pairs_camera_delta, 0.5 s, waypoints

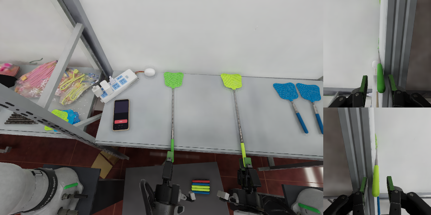R 339 219 606, 8 -90 42, -4 -43 -90, 40. L 37 200 621, 18 -90 41, 10 43 90, 41. Camera 659, -3 -43 -90

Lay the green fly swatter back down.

R: position x=-4 y=+21 z=-12 grip=+5 | L: position x=-3 y=+20 z=-11 grip=+4
